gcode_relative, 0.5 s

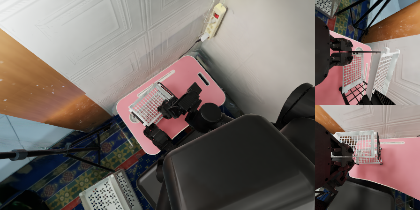R 296 -80 232, 25 26 -93, -96 -3 -27, 2. L 295 22 109, 76 8 -65, 10 -99 0, 5. Camera 173 48 1153, 18 -14 -97, -65 -76 -1

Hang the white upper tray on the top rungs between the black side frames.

T1 G91 G1 X1.8 Y4.5 Z-11.6 A0.8 B0.2 C0.4 S0.0
T2 G91 G1 X0.0 Y0.0 Z0.0 A0.0 B0.0 C0.0 S0.0
